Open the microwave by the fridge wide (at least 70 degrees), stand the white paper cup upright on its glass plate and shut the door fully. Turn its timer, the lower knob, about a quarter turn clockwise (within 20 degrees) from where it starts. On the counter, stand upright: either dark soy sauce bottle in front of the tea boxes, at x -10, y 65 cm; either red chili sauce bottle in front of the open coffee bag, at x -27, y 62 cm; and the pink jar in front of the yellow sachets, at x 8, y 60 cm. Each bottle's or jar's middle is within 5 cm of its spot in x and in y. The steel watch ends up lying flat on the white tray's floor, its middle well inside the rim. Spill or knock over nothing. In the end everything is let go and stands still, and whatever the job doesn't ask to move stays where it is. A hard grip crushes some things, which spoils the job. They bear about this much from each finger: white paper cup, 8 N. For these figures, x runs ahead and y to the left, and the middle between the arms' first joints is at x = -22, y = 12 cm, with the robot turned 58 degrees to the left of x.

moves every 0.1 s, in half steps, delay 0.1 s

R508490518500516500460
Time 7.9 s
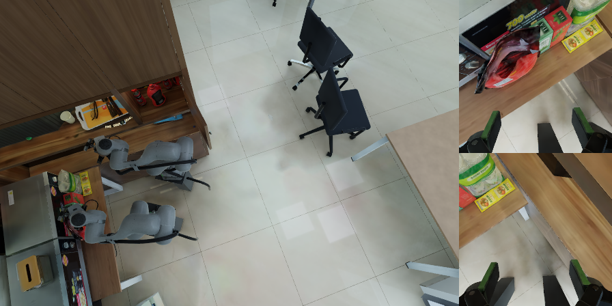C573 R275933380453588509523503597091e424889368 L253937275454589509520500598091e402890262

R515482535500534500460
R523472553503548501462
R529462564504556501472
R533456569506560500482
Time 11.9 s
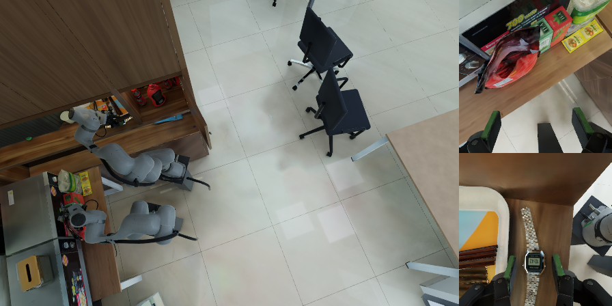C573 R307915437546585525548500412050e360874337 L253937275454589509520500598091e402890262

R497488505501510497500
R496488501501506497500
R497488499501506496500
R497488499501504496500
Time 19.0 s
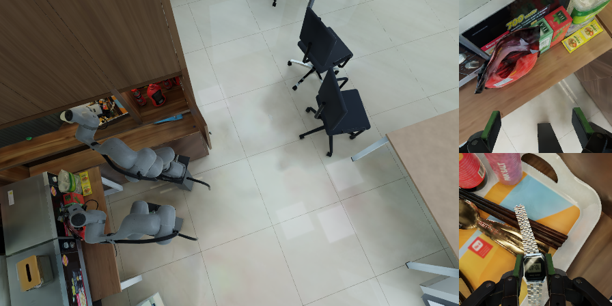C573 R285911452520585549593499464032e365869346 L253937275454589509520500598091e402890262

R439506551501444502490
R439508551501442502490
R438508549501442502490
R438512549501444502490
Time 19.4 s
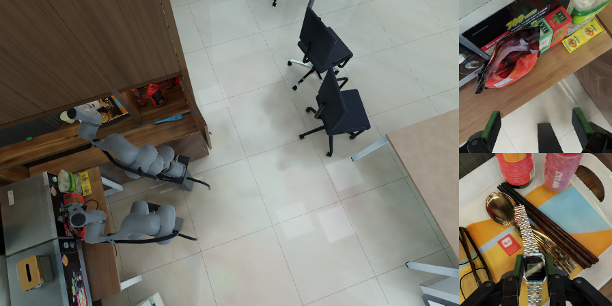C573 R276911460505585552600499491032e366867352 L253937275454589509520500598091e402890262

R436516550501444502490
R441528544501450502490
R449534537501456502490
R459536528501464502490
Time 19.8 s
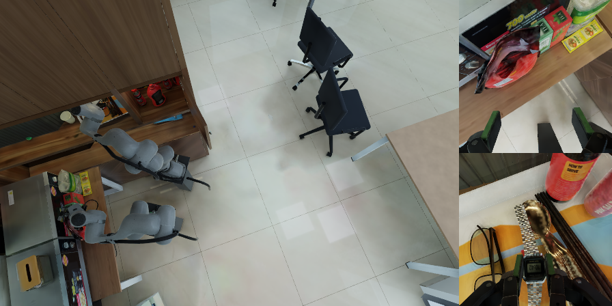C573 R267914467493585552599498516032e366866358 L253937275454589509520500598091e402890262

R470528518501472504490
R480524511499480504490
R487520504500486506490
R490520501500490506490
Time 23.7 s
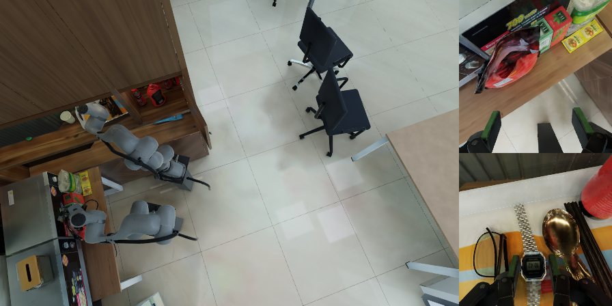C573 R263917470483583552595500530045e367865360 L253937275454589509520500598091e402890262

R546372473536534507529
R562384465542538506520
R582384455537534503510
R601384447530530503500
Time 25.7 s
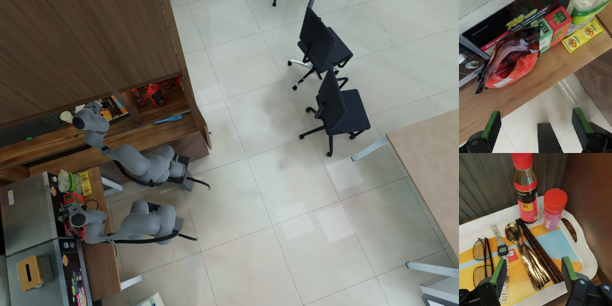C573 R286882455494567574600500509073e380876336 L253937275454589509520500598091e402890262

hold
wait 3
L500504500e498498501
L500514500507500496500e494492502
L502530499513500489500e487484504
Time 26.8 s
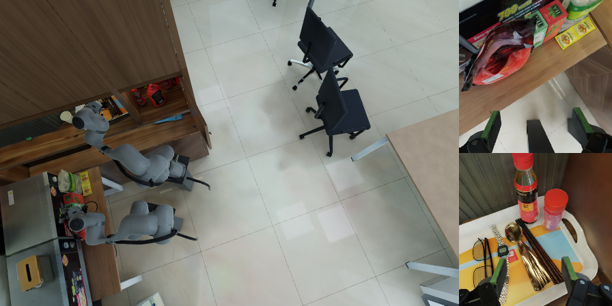C573 R285883456494567574600499509073e380876337 L254943275460590519518488598091e399887263

L503586491553494475500e432440518
L501586489560490477500e421438517
L499584484565484481500e414436513
L495582477567478485500e407436511
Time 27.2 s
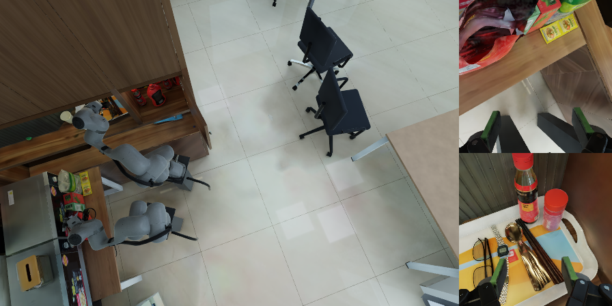C573 R285883456494567574600499509073e380876337 L254957274469584545509456589091e390879265

L492578467568470491500e401440506
L487572454568462495500e396444502
L484570438563454501500e393448494
L483568421559448506500e392454491
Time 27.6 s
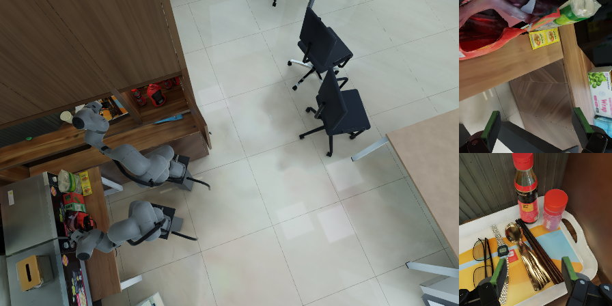C573 R286882456494567574600500509073e380876337 L253968268461566564492428569091e377871265

L487570406551440509500e392460484
L492572391545434511500e393468480
L501574378537430511500e395474475
L512576368528428510500e400480471
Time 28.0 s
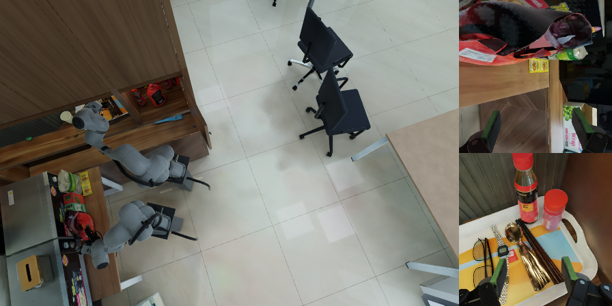C573 R286882456494567574600500509073e380876337 L251979253436547561477413543091e364866263

L525578362520428508500e406486469
L536576364513430506500e414490467
L546574370508434504500e422494466
L553568382503440501500e430498466
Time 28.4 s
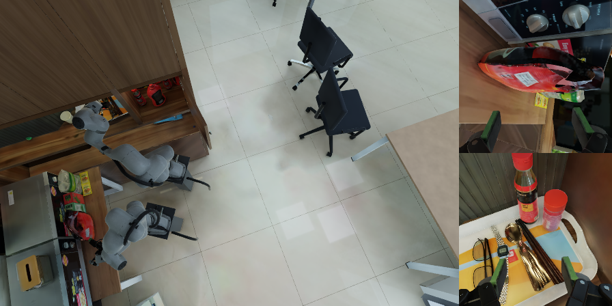C573 R286882456494567574600500509073e380876337 L256990232416541536466409525091e353865260

L555562396500446500500e440500469
L552552414498456501500e449502472
L544540433496466501500e461502477
L532526454496476501500e472502484
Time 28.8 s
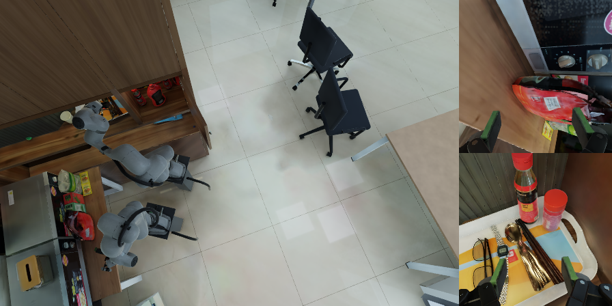C573 R286882456494567574600499509073e380876337 L264999218411543514459410515091e346864256

L515512476496486501500e482502491
L505502490497494503500
hold
L496496501
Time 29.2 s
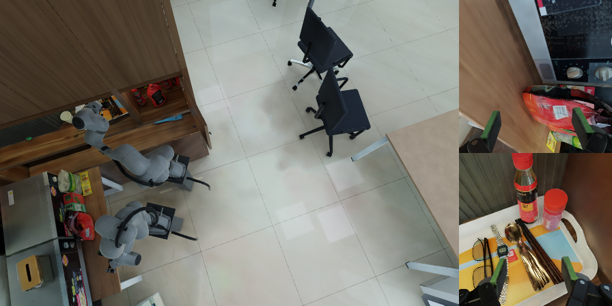C573 R286883456494567574600499509073e380876337 L267999215410544509458410514091e343865255

L496496501
L494498502
L497498503
hold
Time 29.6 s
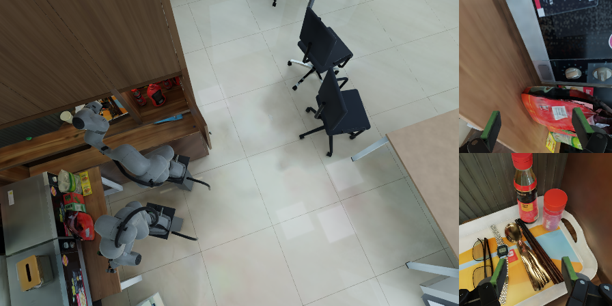C573 R286883456494567574600500509073e380876336 L266999215410543508459410515091e343865255

hold
hold
hold
hold
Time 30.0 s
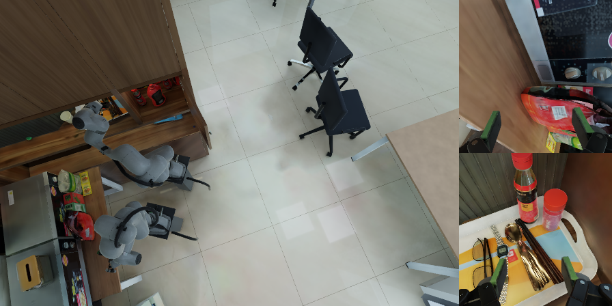C573 R286883456494567574600500509073e380876336 L266999215410542508459410515091e342865254

L473510507500500500460
L446520515500500500460
L437528520501502497460
L424540526501504496460
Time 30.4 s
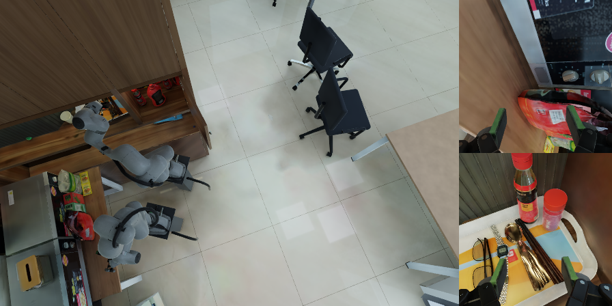C573 R286883456494567574600500509073e380876336 L261999217409540506461409514069e338865254

L417544522501504496460
L424542518501504496460
L422546519500506494460
L418546518500504494460
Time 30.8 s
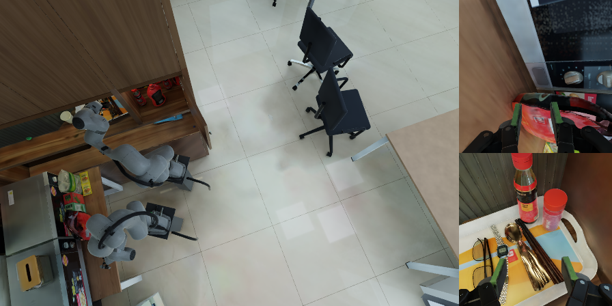C573 R286883456494567574600500509073e380876336 L251999220409540507461409513032e326867253

L425542516499504496468
L418542520499504496478
L416544521499504496487
L422540519
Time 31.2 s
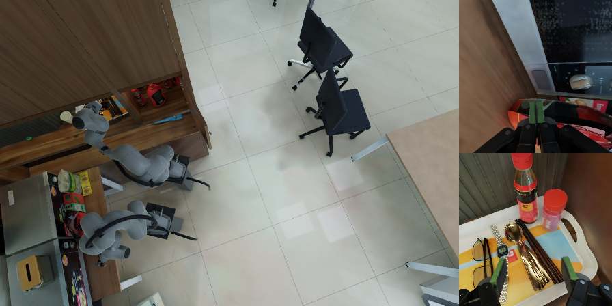C573 R286883456494567574600500509073e380876336 L241999223409541507460409513002e315870253

L418542520499504496500
L416542521
L422538519
L425536516
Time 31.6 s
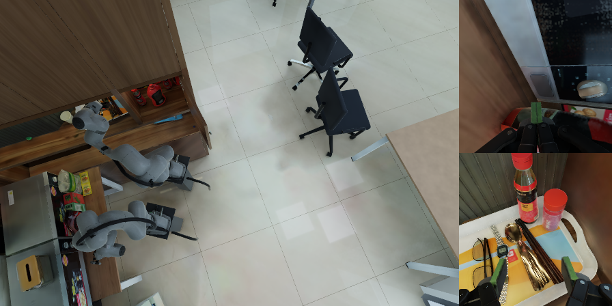C573 R286883456494567574600500509073e380876336 L229999226409541507460409514000e304874255

L433532513
L442526508
L456520506
L461516502
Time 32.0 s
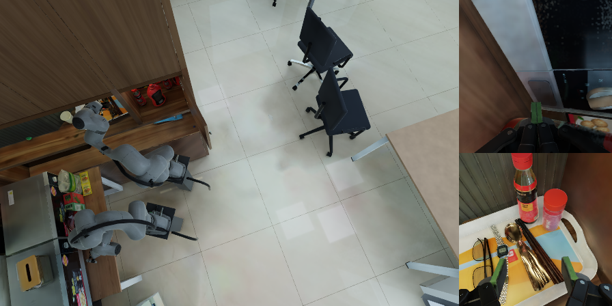C573 R286883456494567574600500509073e380876336 L221999228409541507460410516000e298878256

L465512501
L466510500505500496500
L473508500505500496500
L475508502504500494500
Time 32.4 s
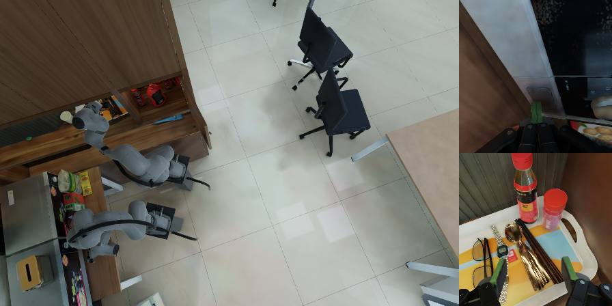C573 R286883456494567574600500509073e380876336 L218999228409541507461409516000e295880256

L475508502504500494500
L473508500504500494500
L473510500504500494500
L479510500504500494500
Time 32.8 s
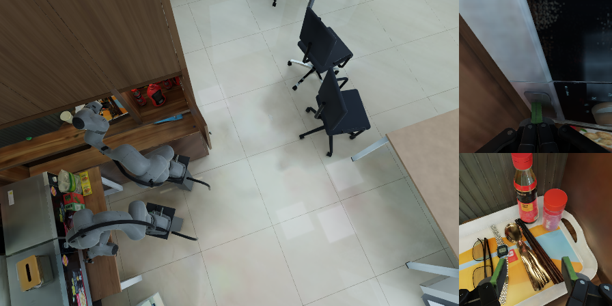C573 R286883456494567574600500509073e380876336 L216999227409540507461409516000e294880256

L484508501503500495500
L484506501503500495500
L485504500503500495500
L485504500
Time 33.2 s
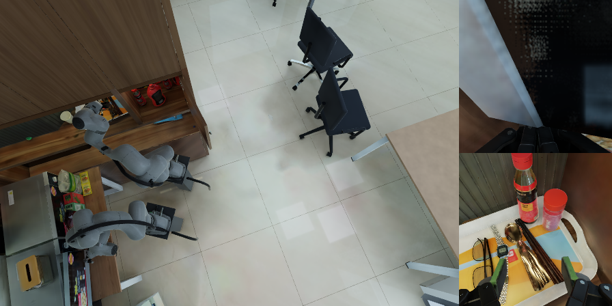C573 R286883456494567574600500509073e380876336 L215999227409541508461409515000e293881256

L487502500
L487500500
L489498497
L488498495
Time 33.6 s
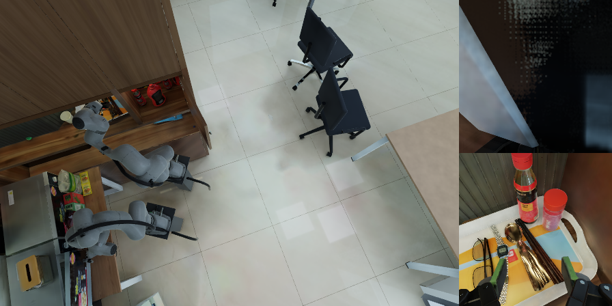C573 R286883456494567574600500509073e380876336 L215999228410542508459410514000e293881257

L489496493
L489496493
L515482493
L542468495497500499500
L570454494
L567454499
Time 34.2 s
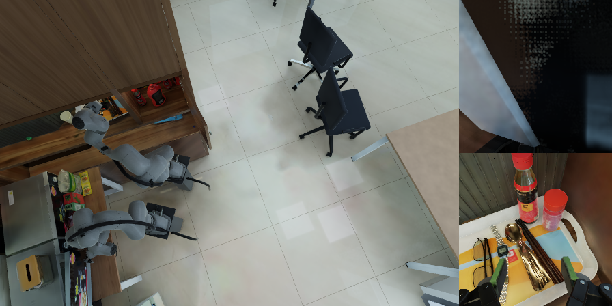C573 R286882456494567574600500509073e380876336 L217999227410543507458410514000e295880257

L582420505497506497500
L592392511494508494500
L596358511492510494500
L576376515495506497500
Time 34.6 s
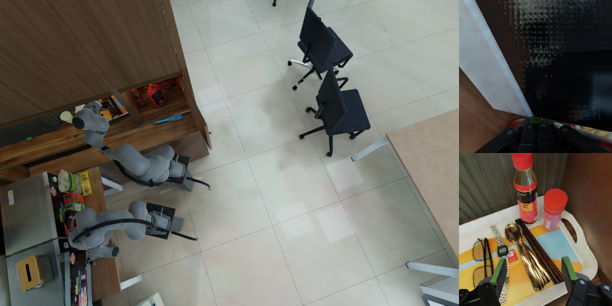C573 R286882456494567574600500509073e380876336 L226999224413548507454413518000e308873257

L574362520496506499500
L570358522496508499500
L571346513495508497500
L563330501496508499500
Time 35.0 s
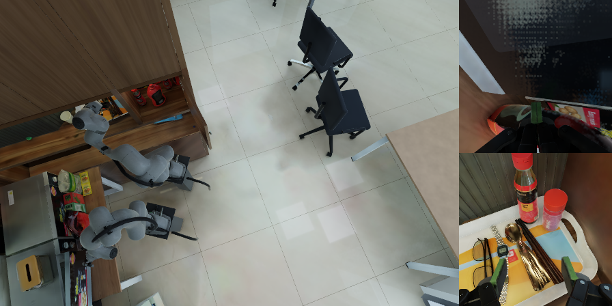C573 R286882456494567574600500509073e380876336 L233995224415552508450416522000e334865259

L551368502497506503500
L548368499497504505500
L537374492497504503500
L526364481
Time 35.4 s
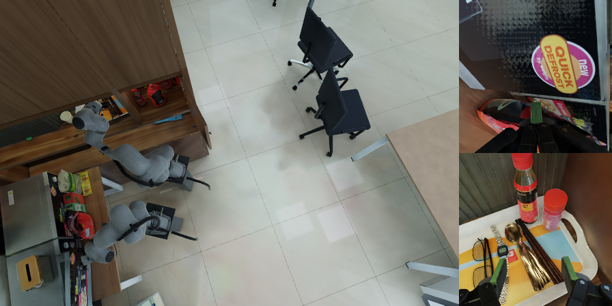C573 R286883456494567574600500509073e380876336 L237975221416553509450417524000e359865263

L500366466490510495500
L480376456483514487500
L464412455476520476500
L456450460476522470500
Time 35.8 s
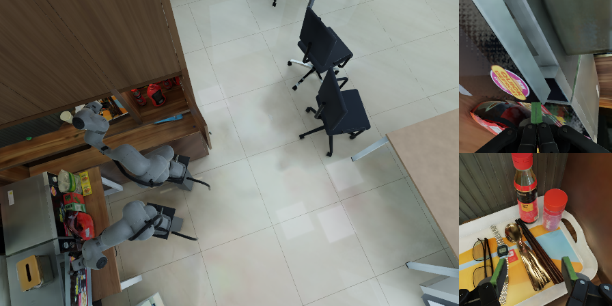C573 R286883456494567574600500509073e380876336 L234954214418557509449421533000e369868267

L465488476483520472500
L466514479485520471500
L470524480485520471500
L472524479485520471500
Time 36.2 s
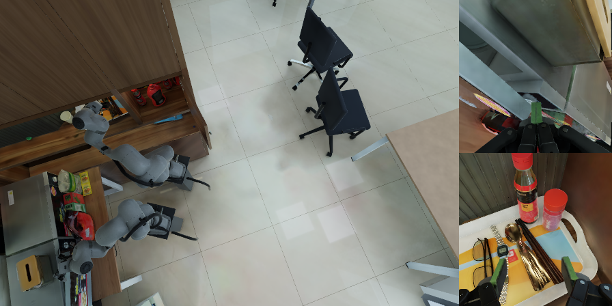C573 R286883456494567574600500509073e380876336 L228949211424565509445429544000e364866269

L482520485490516476500
L487520485491514480500
L492520488494514481500
L494520489492514482500
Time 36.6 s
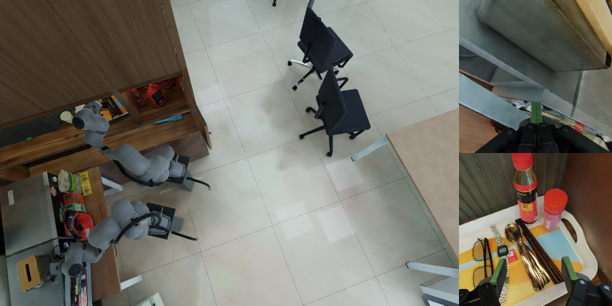C573 R286883456494567574600500509073e380876336 L223950208432572509442438553000e355864268

L495518491494514481500
L497518490494514481500
L497518490494514481500
L501518491495510485500
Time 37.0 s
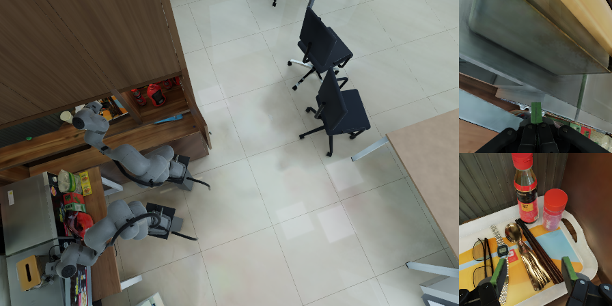C573 R286883456494567574600500509073e380876336 L220951207436576509442444559000e351864267

L508518491498508488500
L513516496499506490500
L518516496501506491500
L518514498501504491500
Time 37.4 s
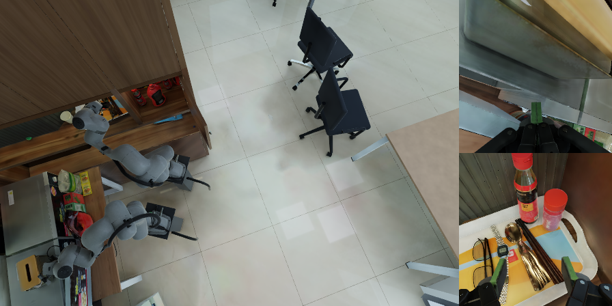C573 R286883456494567574600500509073e380876336 L219951207438578509441446560000e348863267

L518514498501504491500
L516512499500504494500
L510506499
L504504501
